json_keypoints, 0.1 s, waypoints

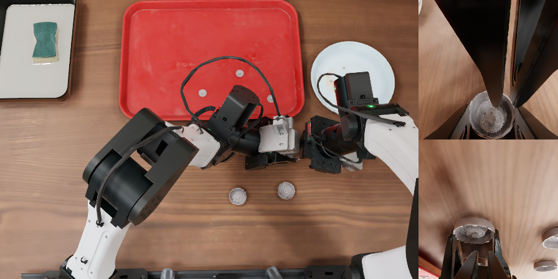R 257 -157 40, 5 43 -90, -99 12 1, 9. L 267 -142 13, -10 -86 -50, -99 10 1, 35. Camera 17 29 913, 30 0 -95, -2 -100 0
{"right": {"points": [251.3, -209.0, 148.0, 271.1, -158.6, 40.0, 242.6, -155.1, 40.2]}, "left": {"points": [278.1, -38.6, 73.0, 239.3, -139.1, 13.6, 293.7, -144.8, 12.8]}}

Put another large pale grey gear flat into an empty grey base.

{"right": {"points": [297.1, -195.8, 193.7, 335.4, -160.2, 82.9, 286.2, -159.2, 77.3]}, "left": {"points": [277.3, -38.8, 73.3, 242.1, -139.9, 13.5, 291.5, -144.5, 12.9]}}
